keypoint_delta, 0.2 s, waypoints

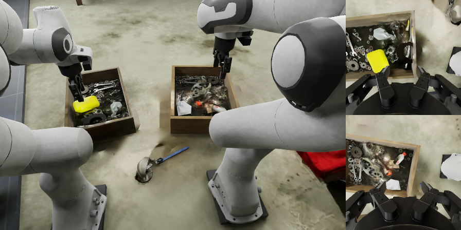R 188 473 727, -1 100 0, 13 1 -99, 85. L -376 536 662, -1 100 2, 24 3 -97, 64. Camera 794, 0 71 71, 100 0 0

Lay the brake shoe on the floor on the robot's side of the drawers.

L510569521511497501498502488
